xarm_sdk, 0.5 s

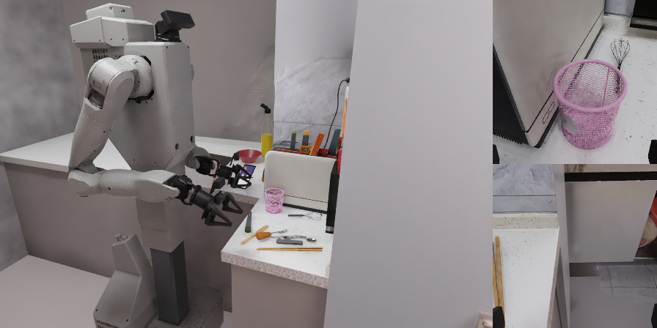R 451 -251 184, 94 -2 -35, -3 -100 -1, 89. L 363 155 142, 91 28 -31, 30 -95 -1, 89. Camera 803 -1135 717, -31 89 -34, 94 33 0
right.set_servo_cartesian([450.5, -251.3, 184.2, -178.0, -69.6, -3.6])
right.set_gripper_position(844)
left.set_servo_cartesian([362.5, 155.5, 142.2, -179.0, -71.7, 16.3])
left.set_gripper_position(844)

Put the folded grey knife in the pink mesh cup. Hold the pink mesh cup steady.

right.set_servo_cartesian([451.5, -249.1, 185.2, -225.8, -59.9, 48.5])
right.set_gripper_position(419)
left.set_servo_cartesian([366.1, 155.0, 136.0, -179.2, -73.2, 17.3])
